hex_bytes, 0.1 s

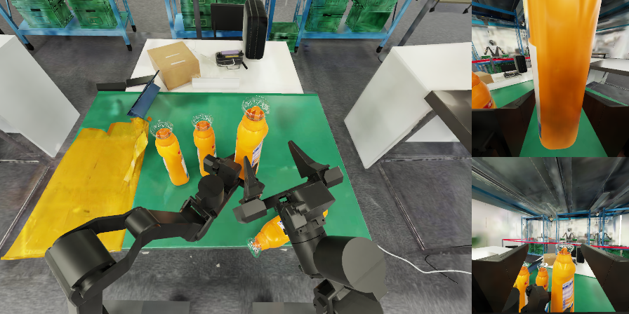R 71 302 213, -38 -31 87, 92 -1 40, 85. L 46 529 353, 52 6 85, 86 2 -52, 60. Camera 762, 3 82 57, 100 -3 0

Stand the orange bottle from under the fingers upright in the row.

8008008008008008000297027A38A987F7FD7F4C6E
